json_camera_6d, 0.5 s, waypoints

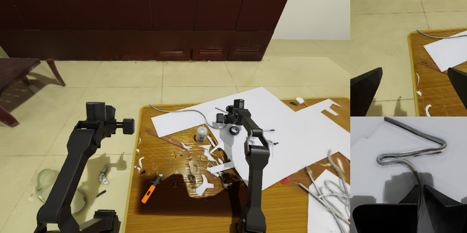R 352 27 1060, -4 12 99, 100 9 3, 5. L -256 26 694, 2 -17 99, 100 4 -2, 85. Camera 817, 1 -68 -73
{"right": {"position": [0.352, 0.027, 1.060], "rotation": [0.083, -0.989, 0.121, 0.996, 0.087, 0.026], "gripper": 0.005}, "left": {"position": [-0.256, 0.026, 0.694], "rotation": [0.034, -0.985, -0.167, 0.999, 0.037, -0.016], "gripper": 0.085}}

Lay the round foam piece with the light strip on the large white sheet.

{"right": {"position": [0.351, 0.025, 1.059], "rotation": [0.083, -0.990, 0.118, 0.996, 0.087, 0.027], "gripper": 0.027}, "left": {"position": [-0.256, 0.026, 0.694], "rotation": [0.034, -0.985, -0.167, 0.999, 0.037, -0.017], "gripper": 0.085}}
